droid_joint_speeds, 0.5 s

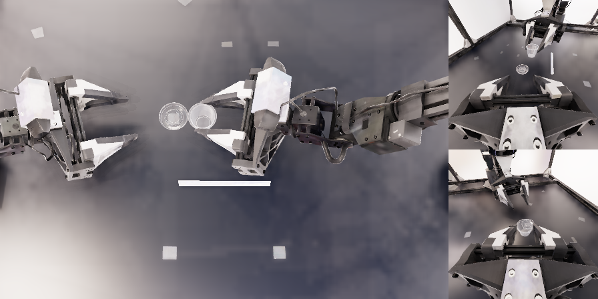R joints -11 20 41 1 -41 -1, 93 29 68, 17 92 -35, 98 -18 0, 38. L joints 17 13 77 1 -70 0, 97 155 49, 27 -89 -36, -96 -29 1, 59. Camera -161 -4 798, 27 1 -96, 0 -100 -1

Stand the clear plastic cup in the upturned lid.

[-0.01, 0.19, -0.31, 0.01, 0.13, -0.01, 0.99, -0.01, 0.00, -0.01, -0.01, 0.00, 0.00, 0.00]
